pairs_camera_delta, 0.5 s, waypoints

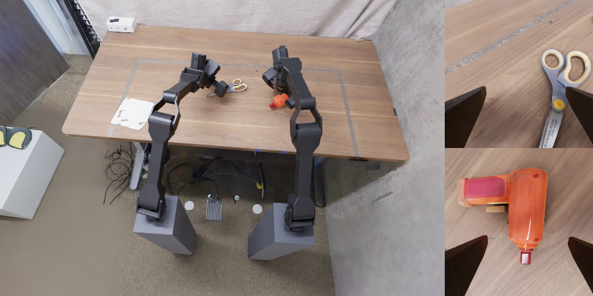R 253 -229 1058, 19 18 97, 59 76 -26, 86. L -22 -316 1131, 50 -26 83, 73 64 -24, 86. Camera 908, 2 -47 -88

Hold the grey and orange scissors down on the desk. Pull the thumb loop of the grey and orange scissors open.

R: position x=-4 y=-4 z=+2 rotation rx=+0.1 ry=-1.4 rz=-2.9 | L: position x=+0 y=-2 z=+1 rotation rx=+0.7 ry=+0.2 rz=+0.3 grip=-1
